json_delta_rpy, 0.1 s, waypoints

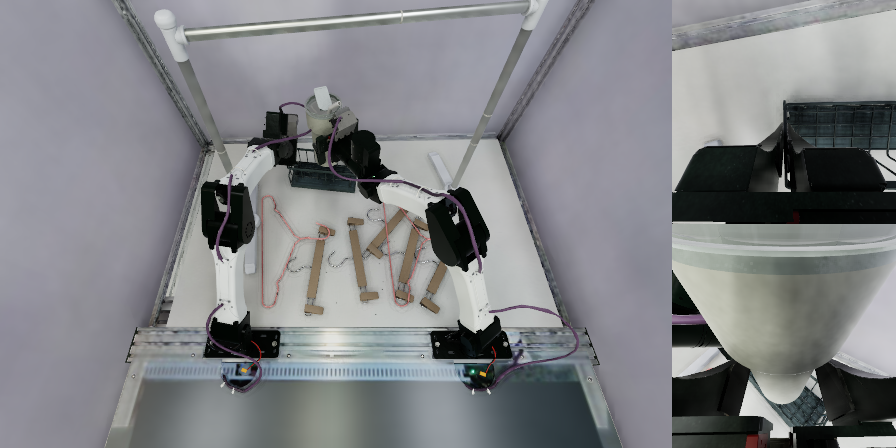R 545 76 213, 82 57 -1, 57 -82 -1, 81. L 585 205 78, 68 -10 -72, -15 -99 -1, 5. Camera -109 21 864, 49 3 -87, 1 -100 -3

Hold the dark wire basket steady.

{"right": {"position": {"x": 8.1, "y": -1.3, "z": -37.7}, "rotation": {"roll": 0.0, "pitch": -0.5, "yaw": -0.7}, "grip": 0.44}, "left": {"position": {"x": -0.3, "y": -0.1, "z": 0.0}, "rotation": {"roll": 0.1, "pitch": 0.2, "yaw": 0.1}, "grip": 0.00}}
